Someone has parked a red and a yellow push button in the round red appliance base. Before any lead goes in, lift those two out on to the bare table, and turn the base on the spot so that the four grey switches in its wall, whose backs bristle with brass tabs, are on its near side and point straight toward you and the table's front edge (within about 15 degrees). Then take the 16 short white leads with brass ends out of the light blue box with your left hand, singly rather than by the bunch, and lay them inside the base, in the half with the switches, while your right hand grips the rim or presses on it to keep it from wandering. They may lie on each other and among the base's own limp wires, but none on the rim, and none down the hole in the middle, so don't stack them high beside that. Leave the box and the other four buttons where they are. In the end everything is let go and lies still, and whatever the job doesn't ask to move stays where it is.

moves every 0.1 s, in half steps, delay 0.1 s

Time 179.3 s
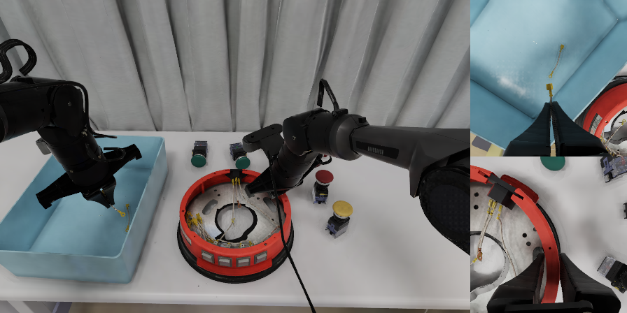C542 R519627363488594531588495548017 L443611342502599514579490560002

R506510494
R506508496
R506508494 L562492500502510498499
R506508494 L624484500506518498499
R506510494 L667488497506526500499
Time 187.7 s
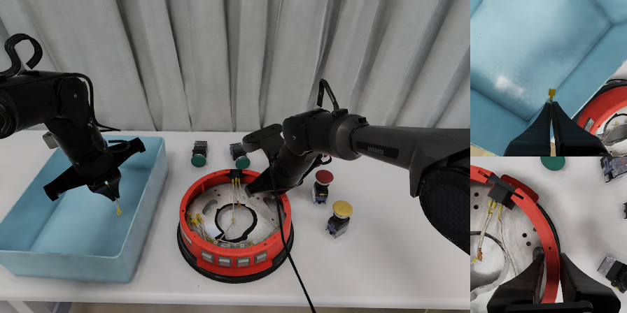C542 R519627363488594531588495548017 L444611346504599513579489561002

R506510494 L491498509
R506508494 L491498509
R506508496 L491498509
R506510496 L493498510
R506508494 L497498508
R506508494 L500498504
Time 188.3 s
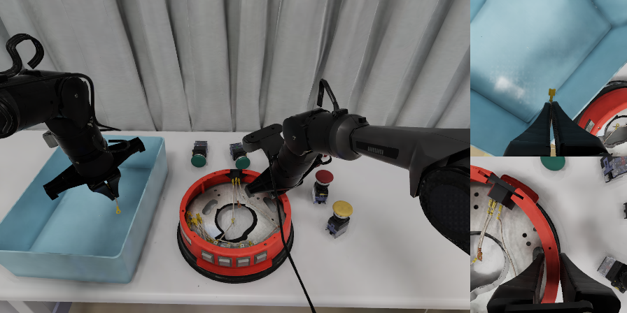C542 R519627363488594531588495548017 L443611347503599514579490561002

R506510494
R506508494
R506508496
R506508496 L560492496504510500499
R506508494 L621484490506520500499
R506508494 L667490485508528501499
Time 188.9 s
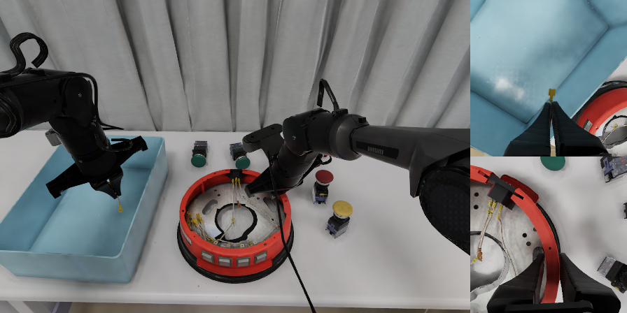C542 R519627363488594531588495548017 L447610347502599515580489559002

R506510494 L678500481506528500499
R506508494 L662514480504526500499
R506508496 L647522481506524502499
R506508496 L589528480496514506499
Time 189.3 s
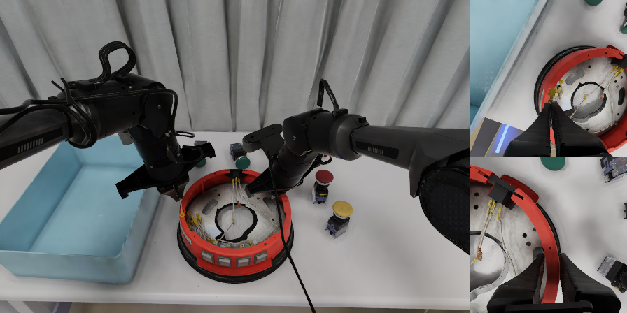C542 R519627363488594531588495548017 L476611345505598519589487545002

R506508494 L539532478489504509499
R506510494 L483550479485498511499
R506508496 L453566481483498513499
R506508496 L459564485490498507499
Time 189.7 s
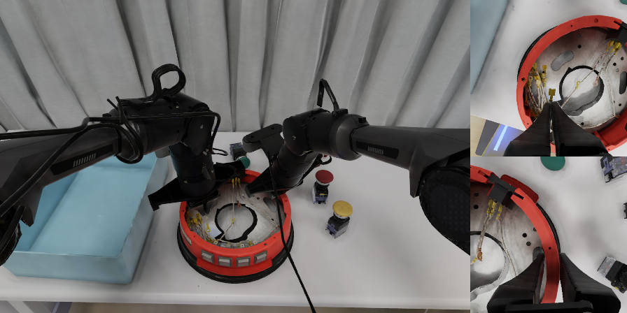C542 R519627363488594531588495548017 L483619342501599512590494542002

R506508494 L476558494
R506508494 L490534495
R506508496 L490526493
R506508496 L490518495
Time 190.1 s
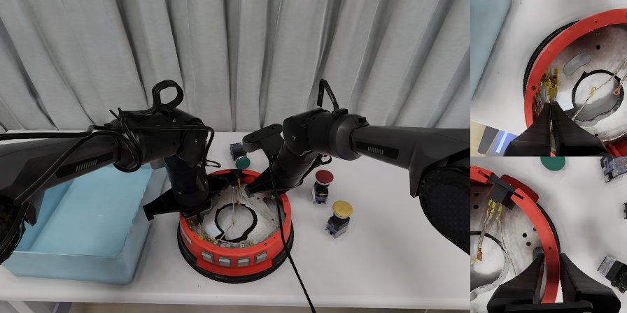C542 R519627363488594531588495548017 L481623342501599512590494543002

R506508494 L492512497
R506508494 L492514497
R506508496 L490514495
R506510494 L490512493496502504514
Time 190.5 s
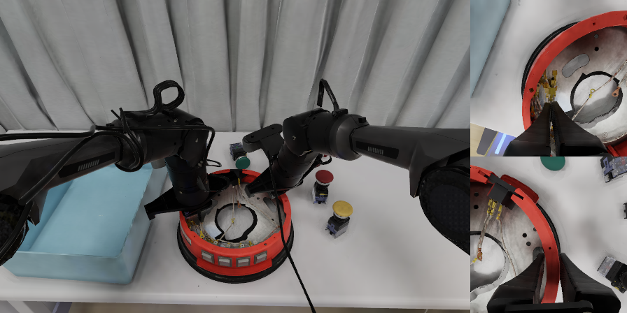C542 R519627363488594531588495548017 L481623343501599513590493543002

R506508494 L488512493496502504508
R506508494 L490510493
R506508494 L490502493
R506508494 L492500494
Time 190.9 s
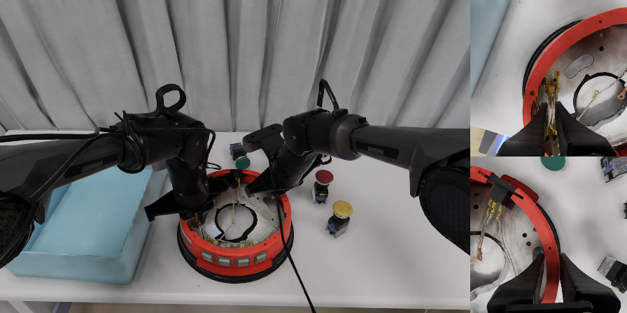C542 R519627363488594531588495548017 L481625343500599511590495542009

R506508496 L494500494
R506508494 L498496496
R506508494 L514420501519500489500
R506508494 L528344504535500478500
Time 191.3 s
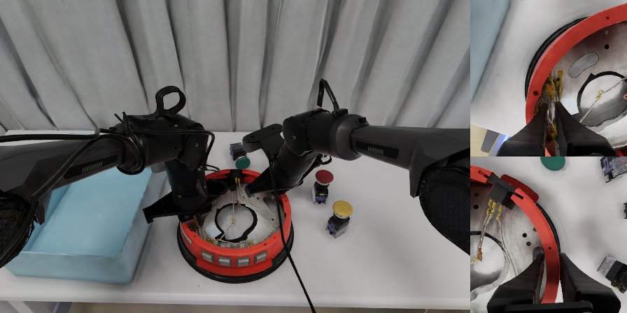C542 R519627363488594531588495548017 L480624342500599511591495542009

R506508494 L560342436522510475500
R506510494 L591378364499520480500
R506508494 L586458351485520491522
R506508494 L570510376480514497522
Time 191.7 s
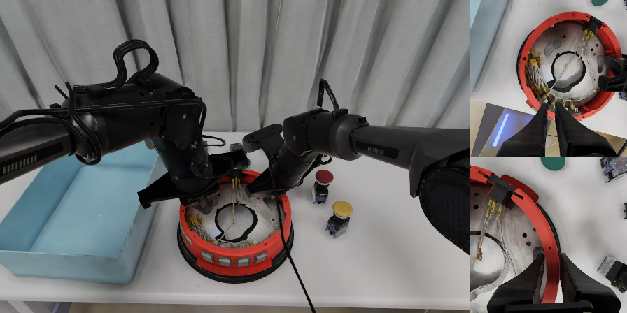C542 R519627363488594531588495548017 L490602327512598519593483533019

R506508496 L536522442488504499511
R506508494 L511516489494498500500
R506508494 L504506506496496498500
R506508494 L504506504
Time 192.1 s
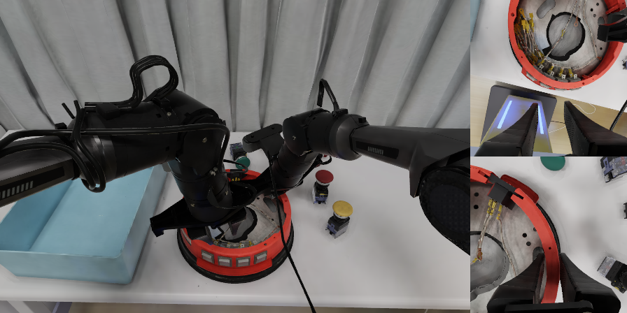C542 R519627363488594531588495548017 L493604321511598514594485531030

R506508494 L508506503
R506508496 L510506501
R506510494 L510506501
R506508494 L510506501
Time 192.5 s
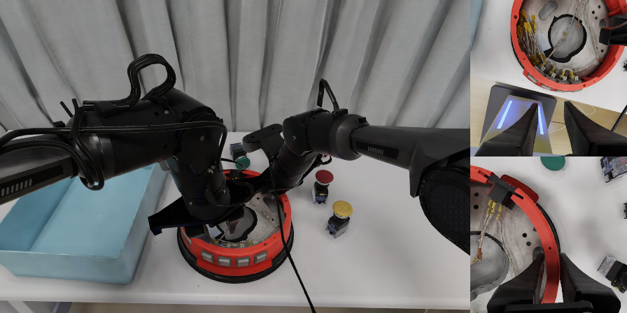C542 R519627363488594531588495548017 L493604321511598514593485532030

R506508496 L510504501
R506508494 L506502500
R506508494
R506508494
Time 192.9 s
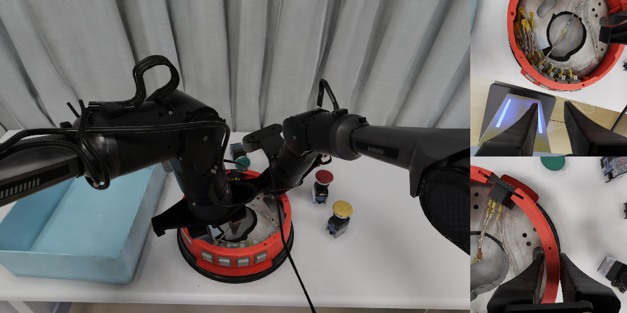C542 R519627363488594531588495548017 L494605321512598513593485533030

R506508496
R506508494496504500524
R506508494496504500524
R504500500498500500515
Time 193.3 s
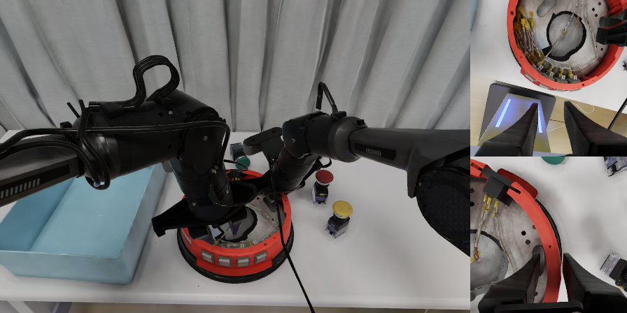C542 R520630362490595528589496546033 L494605321512598513593484533030

R499476512506496502500
R497478510506496502500
R497478510506496500500
R497480510506498500500
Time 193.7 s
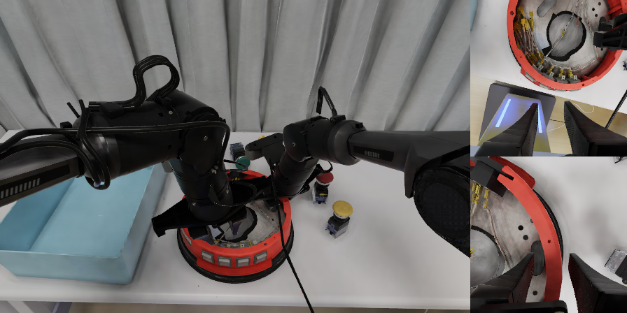C542 R520632361490596526589497545041 L494605321512598513593484533030

R495422510508496503500
R492368505510494503500
R525346514508496501500
R559354524
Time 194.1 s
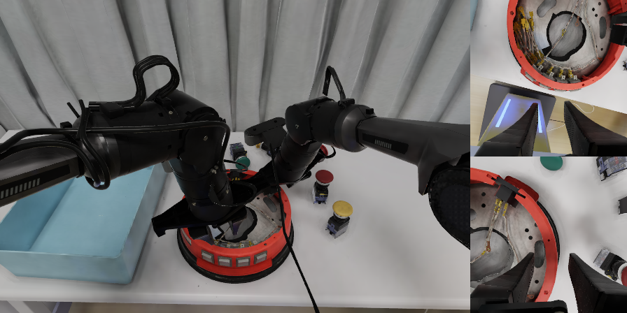C542 R520615362488595530588496548041 L494605321512598513593484533030

R567400522
R555438516
R522478505
R498500500
